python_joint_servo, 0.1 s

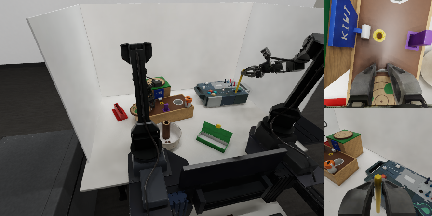R joints -40 -13 46 -105 -69 62, 344 -326 287, 70 59 -40, 65 -76 0, 11. L joints -3 18 24 152 -45 -90, 392 217 102, 9 -34 -94, -96 -28 1, 23. Camera -402 323 664, 79 -17 -59, -21 -98 0
right.servo_j([-0.700, -0.225, 0.794, -1.837, -1.199, 1.077])
right.gripper.move(0.011)
left.servo_j([-0.044, 0.315, 0.417, 2.657, -0.787, -1.569])
left.gripper.move(0.023)

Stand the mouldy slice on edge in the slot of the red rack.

right.gripper.move(0.000)
left.servo_j([-0.008, 0.303, 0.426, 2.663, -0.797, -1.543])
left.gripper.move(0.022)
